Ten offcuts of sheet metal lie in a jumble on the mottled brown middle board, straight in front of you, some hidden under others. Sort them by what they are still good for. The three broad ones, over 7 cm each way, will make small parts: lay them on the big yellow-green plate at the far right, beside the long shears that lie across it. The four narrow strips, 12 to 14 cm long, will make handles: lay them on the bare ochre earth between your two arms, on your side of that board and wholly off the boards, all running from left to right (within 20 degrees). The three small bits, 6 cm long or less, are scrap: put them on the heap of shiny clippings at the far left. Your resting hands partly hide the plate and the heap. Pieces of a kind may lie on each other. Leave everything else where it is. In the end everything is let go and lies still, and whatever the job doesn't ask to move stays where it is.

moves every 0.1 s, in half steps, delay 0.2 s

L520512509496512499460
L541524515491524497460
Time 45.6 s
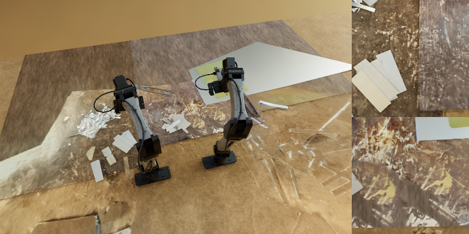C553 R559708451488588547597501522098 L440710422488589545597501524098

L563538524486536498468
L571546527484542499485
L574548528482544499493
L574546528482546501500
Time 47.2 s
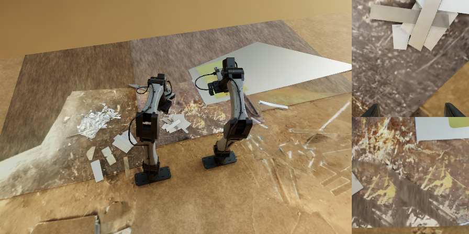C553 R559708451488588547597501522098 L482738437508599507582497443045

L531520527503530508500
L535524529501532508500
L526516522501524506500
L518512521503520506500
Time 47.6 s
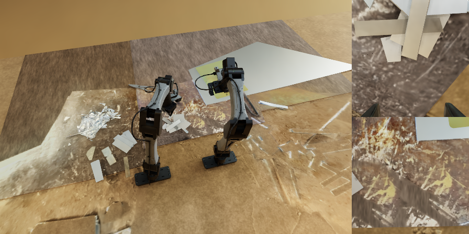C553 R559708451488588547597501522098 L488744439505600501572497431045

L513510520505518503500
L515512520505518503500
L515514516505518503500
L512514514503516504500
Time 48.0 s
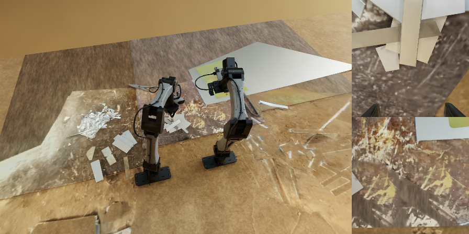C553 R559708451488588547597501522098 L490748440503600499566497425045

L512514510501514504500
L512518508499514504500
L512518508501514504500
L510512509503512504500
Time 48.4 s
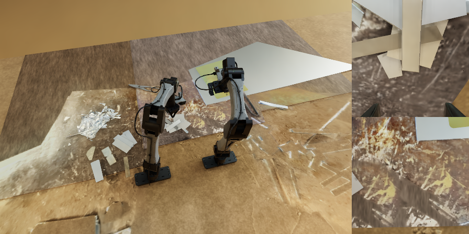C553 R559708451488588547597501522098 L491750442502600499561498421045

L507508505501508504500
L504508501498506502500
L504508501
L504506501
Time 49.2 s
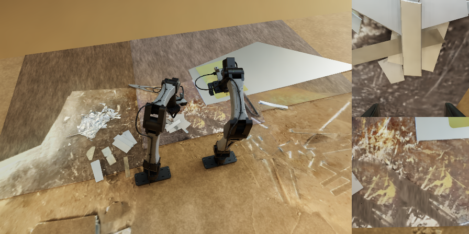C553 R559708451488588547597501522098 L492752442501600498558498418045

hold
hold
L504520501
L506542501
L507568491498498502500
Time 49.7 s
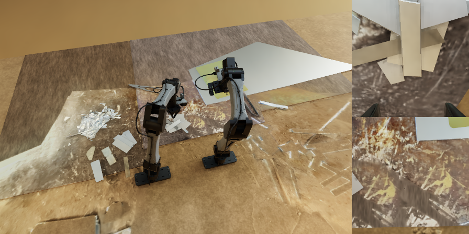C553 R559708451488588547597501522098 L493752443501600499557499418045

L506582485496496503500
L502562486494494503500
L500564486494492501500
L502570489498492500500
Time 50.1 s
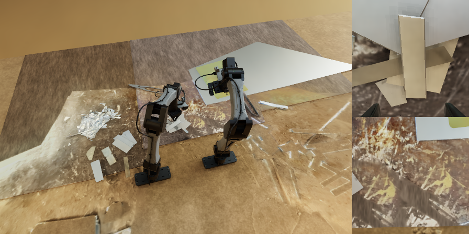C553 R559708451488588547597501522098 L494763443501600501555500417045

L502562486496492501500
L499560484492492501500
L498558490496492501500
L498550490496494501500
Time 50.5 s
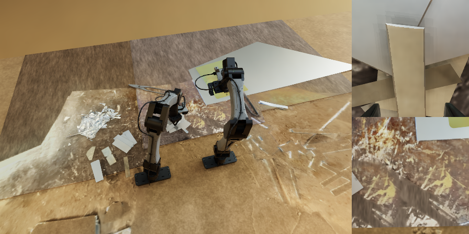C553 R559708451488588547597501522098 L495773443500600500556500417045

L496538487494494501500
L498522490498494500500
L499516492
L498516490498494500500
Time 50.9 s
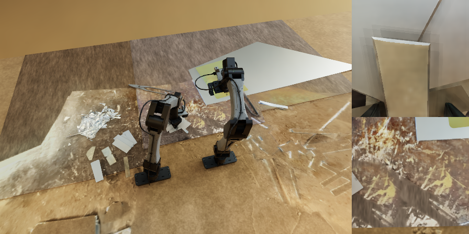C553 R559708451488588547597501522098 L495780442500600500557500418045

L498516490496494501500
L498516490496494501500
L498516490496494501500
L498516490496494501500
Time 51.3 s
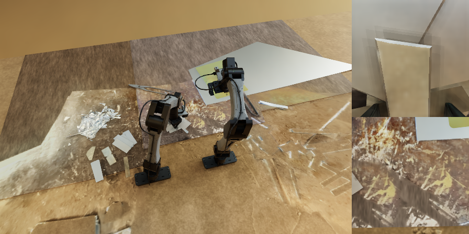C553 R559708451488588547597501522098 L495780443500600500557500418045

L498516490496494501500
L498516490
L496516490
L496516488496496501495
L496516488496496501495
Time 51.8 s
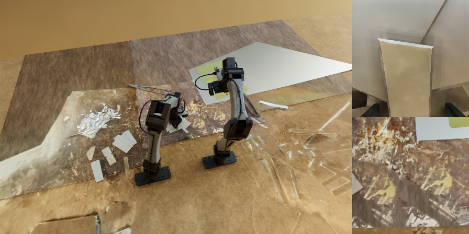C553 R559708451488588547597501522098 L495780443500600501558500418045

L496516488496498501492
L496516488496498501492
L496518487494498501492
L496518487494498501492
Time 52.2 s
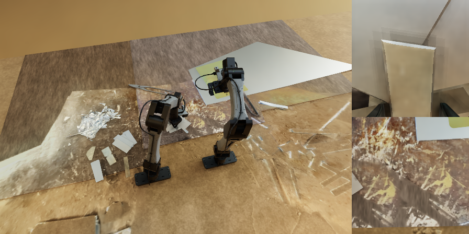C553 R559708451488588547597501522098 L495780443500600501558501418036

L496518487494498501492
L495518485494496501492
L495518485494498501492
L493518485494498501495
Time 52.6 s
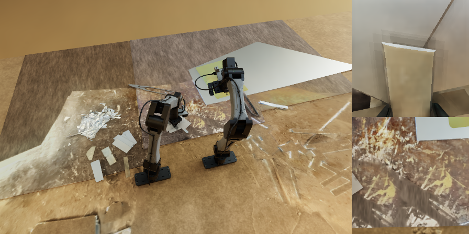C553 R559708451488588547597501522098 L495780443500600502558501418027

L493518485494498501495
L496504488498498500506
L497492492502498500500
L500476500506498497500
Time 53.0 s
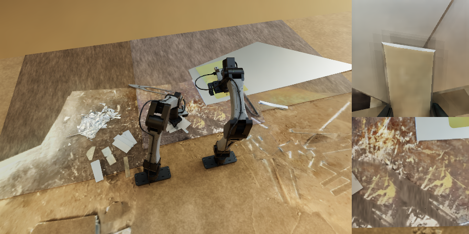C553 R559708451488588547597501522098 L495780443500600502558501418027

L503460508512498496500
L507436517515498493500
L508414523519496493500
L507402519517496493500
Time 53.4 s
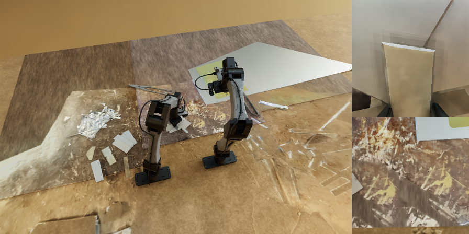C553 R559708451488588547597501522098 L495780443501600503558502418027

L505396515515496495500
L501404506510498496500
L500414498508498497500
L501434504510498496500
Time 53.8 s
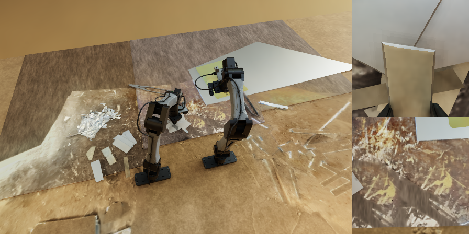C553 R559708451488588547597501522098 L495771443501600504558503418027

L504446510511498494500
L504454512511498494500
L504456512512498496500
L504456512512498496500
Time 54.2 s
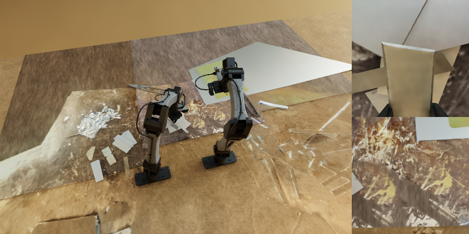C553 R559708451488588547597501522098 L495767442501600503558502418027

L504456512512498496500
L504462512512498496500
L501478506508498497500
L500494500
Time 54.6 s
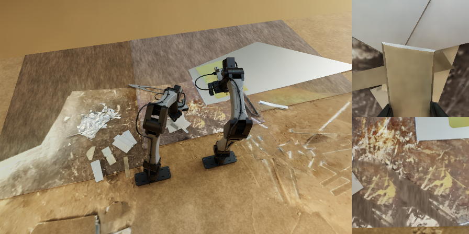C553 R559708451488588547597501522098 L495765443501600505558503418027

hold
L498504498
L498502498
hold
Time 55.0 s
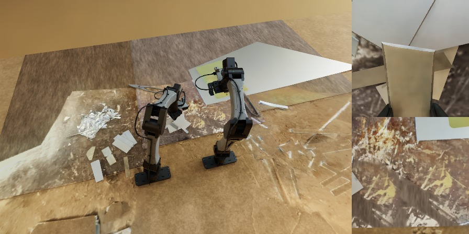C553 R559708451488588547597501522098 L496761443502600508558505419027

hold
R482514503496502499500 L506504477498504500500
R464530504491502497500 L511504454496506501500
R446548507486506498500 L518504426496512501500
R443558512483512497500 L522506415496514501500
R451554512485514494500 L521508421496514501500
R451554512485516494500 L521510421496512503500
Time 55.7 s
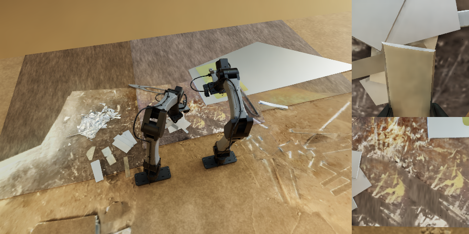C553 R553711451487589543597502525098 L497761438502600507556504417027

R449554512485516494500 L521514419496512503500
R447556511485516494500 L521514419496512503500
R447558511485516494500 L519516418496512503500
R445558511485516494500 L518518416496512503500
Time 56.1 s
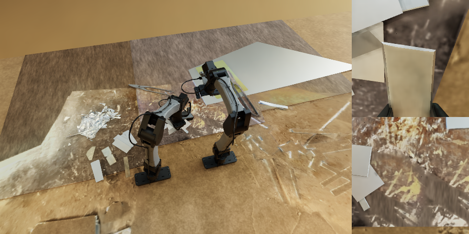C553 R541721453490594534597503523098 L501760422502600505548503412027

R447556511487516494500 L517518418494512503500
R443558512487516494500 L517520420494512503500
R441556512487514496500 L517524418494512503500
R443554513487514496500 L514526416495510505500
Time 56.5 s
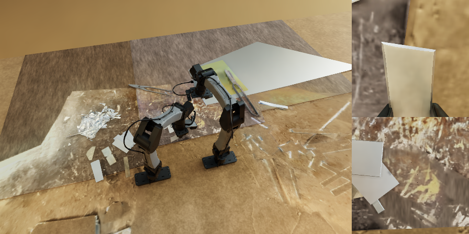C553 R531730454493596525598502519098 L505761409503600504540503408027

R442552516487514496500 L513528419495510505500
R436546519489512498500 L515532418497510505500
R434540519492512501500 L513534423497508505500
R438546516492512501500 L511536429497506505500
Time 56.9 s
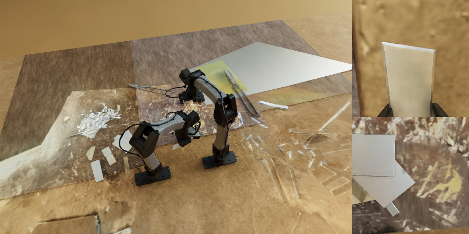C553 R521741454498599515599500514098 L509763396502600502531501405027

R442546516490512504500 L507538442497504505500
R445544513490510504500 L504536451495504505500
R453534512493508505500 L499530460497502505500
R463526510495506505500 L498522474
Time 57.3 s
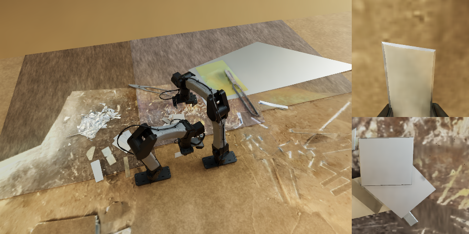C553 R513750456501600508599498510098 L512767385501600501524501403027

R469522509497506505500 L494518487
R473520509497504505500 L493514495
R475518508499504504500 L493514493
R477516508 L493514493
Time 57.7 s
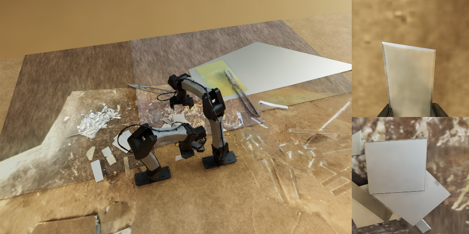C553 R509756456501600503600498507098 L513769382501600501524501403027

R479514508499502504500 L493514493
R480516503 L493510495
R482520503494502503500 L496506499
R482514503 L498504498
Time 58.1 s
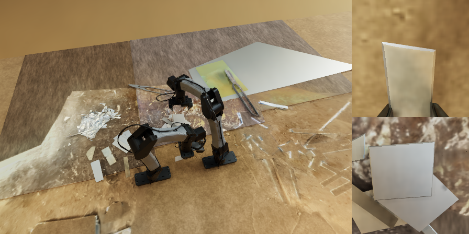C553 R507758457501600502600499506098 L512770381500600500524500403027

R483508505
R485502507
R485500507
R485500507
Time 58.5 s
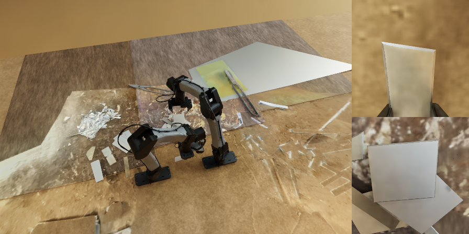C553 R507760457501600500600499506098 L512770381499600500524500403027

R485500507
R488500504
R492498503
R496498503
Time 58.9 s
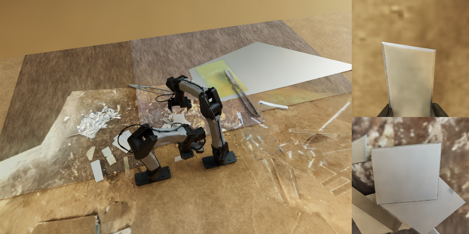C553 R506761457500600500600500506098 L512770381499600500524500403027

hold
hold
hold
R502522500
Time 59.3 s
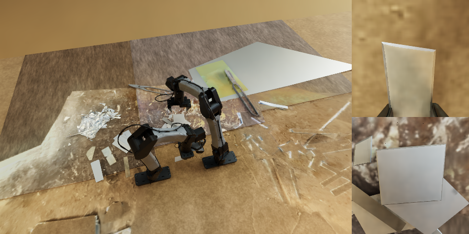C553 R505760457499600500600501505098 L512770381499600500524500403027

R502544502
R511574494
R520596485493500493500
R523580480490500491500
R523572480490500491500
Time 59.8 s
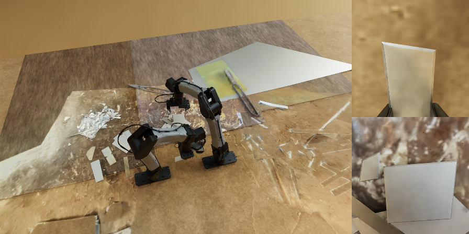C553 R503766460496600505600504506098 L512770381499600500524500403027

R520568487495500495500
R518560487495500495500
R521550480491500493500
R519534483493500493500 L500522500
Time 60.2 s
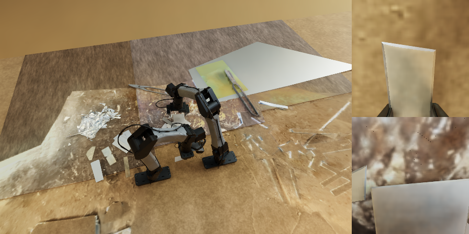C553 R503777460496600504600503505098 L512770381499600500524500403027

R518526485495500495500 L500542500
R518522485495500495500 L496558499
R520520485495500495500 L493560497
R520520485495500495500 L493548497
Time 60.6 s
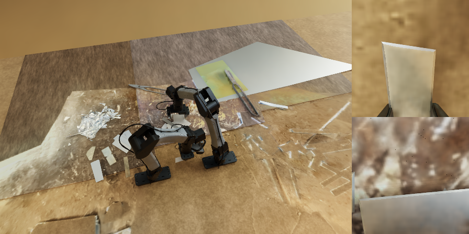C553 R504780459497600503600503505098 L513775381500600501524501403027

R520518485493500495500 L493534497
R518516485493500495500 L498518498
R518516485495500495500 L500512500
R518516487495500495500 L498508500
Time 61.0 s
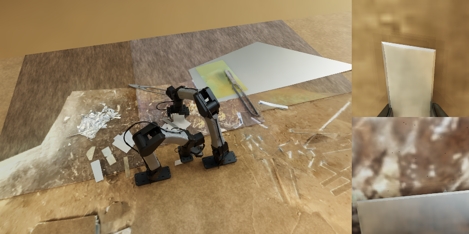C553 R504781459497600503600503505098 L512783381499600500524500403027

R514512489495500497500 L498508500
R509506494498498498495 L498506500498500500514
R507506493498498498495 L498504498498500500512
R507506493498498498492 L498502500498500500506
